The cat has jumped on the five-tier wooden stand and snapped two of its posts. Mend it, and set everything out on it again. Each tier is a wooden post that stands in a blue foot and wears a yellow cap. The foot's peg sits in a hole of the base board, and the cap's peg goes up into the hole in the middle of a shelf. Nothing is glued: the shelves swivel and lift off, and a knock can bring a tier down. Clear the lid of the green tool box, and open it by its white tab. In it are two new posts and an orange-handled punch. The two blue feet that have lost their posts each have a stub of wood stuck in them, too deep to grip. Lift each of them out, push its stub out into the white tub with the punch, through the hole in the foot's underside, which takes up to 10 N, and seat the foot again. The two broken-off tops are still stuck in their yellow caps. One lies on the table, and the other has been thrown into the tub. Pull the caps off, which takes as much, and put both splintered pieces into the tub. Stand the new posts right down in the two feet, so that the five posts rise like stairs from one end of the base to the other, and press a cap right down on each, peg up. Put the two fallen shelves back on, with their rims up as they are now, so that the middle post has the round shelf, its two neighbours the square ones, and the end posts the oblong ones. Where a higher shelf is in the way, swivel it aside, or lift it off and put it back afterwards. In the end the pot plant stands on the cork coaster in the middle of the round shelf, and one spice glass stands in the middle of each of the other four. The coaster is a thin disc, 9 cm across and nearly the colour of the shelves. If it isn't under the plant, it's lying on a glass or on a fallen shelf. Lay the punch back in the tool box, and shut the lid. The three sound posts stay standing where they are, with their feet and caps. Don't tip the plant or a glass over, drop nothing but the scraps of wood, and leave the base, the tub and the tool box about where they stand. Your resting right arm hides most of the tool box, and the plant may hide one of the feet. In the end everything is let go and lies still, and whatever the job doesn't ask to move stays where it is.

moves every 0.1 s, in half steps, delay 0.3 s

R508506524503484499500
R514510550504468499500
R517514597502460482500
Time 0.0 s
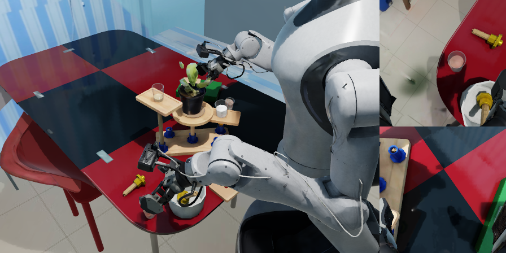C539 R508671531422561487485501599121e627656512 L474668385422561517520499598121e595659368

R513512619495456465500
R495510636496476450489e430368713
R482516631496500439489e413344681
R478536607503520437488
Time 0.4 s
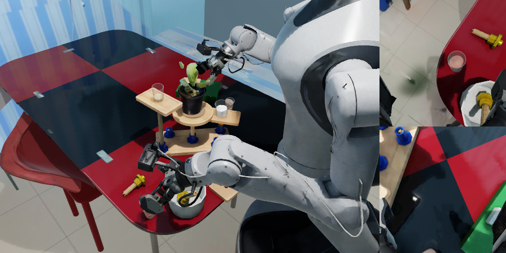C539 R511674540432565466461507592121e624649529 L474668385422561517520499598121e595659368

R473550596512536443494
R471556577520540450500
R472558573527540452500e403448528
R474548567530534456500e397490502
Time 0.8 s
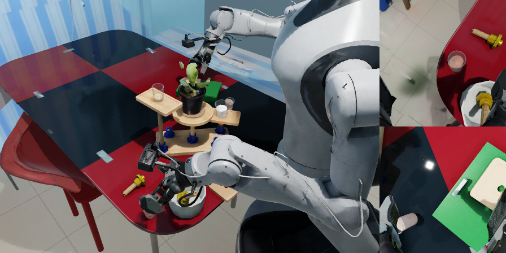C539 R508680563461585466472525593108e608627560 L474668385422561517520499598121e595659368

R479542567533532454500
R473526539525524466500
R473514512514516477500
R485504505506508489500e462494493
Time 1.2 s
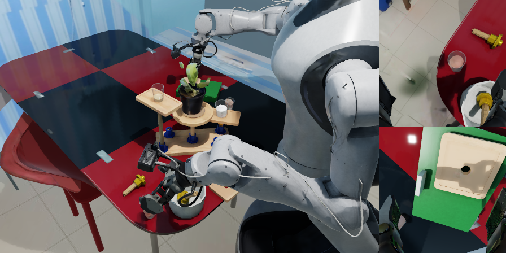C539 R506693578488599491505509599107e591620564 L474668385422561517520499598121e595659368

R492500499e487486502
R500496506
R501498504
hold
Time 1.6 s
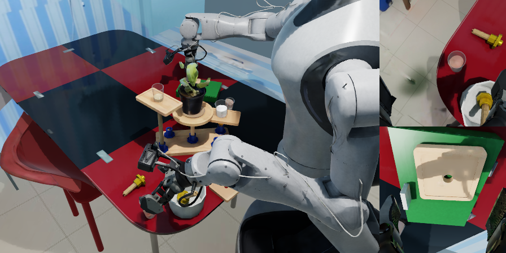C539 R503696581502600501515499599107e578624560 L474668385422561517520499598121e595659368

hold
R500522500500506500500
R502544501500510500500
R504552499501506498495
R505546498501502498495
